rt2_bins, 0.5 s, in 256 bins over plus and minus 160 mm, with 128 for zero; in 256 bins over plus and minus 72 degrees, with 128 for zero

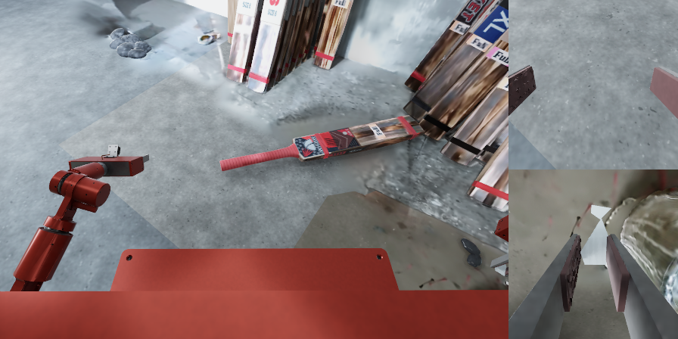R 257 -567 209, -2 1 -100, -67 -74 0, 19. L 619 409 161, 75 2 -66, 1 -100 -1, 94. Base. Camera 114 -2 787, 59 0 -81, 0 -100 0

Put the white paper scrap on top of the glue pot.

0 45 78 132 137 137 164 255 128 128 128 128 128 128 0 128 128 128
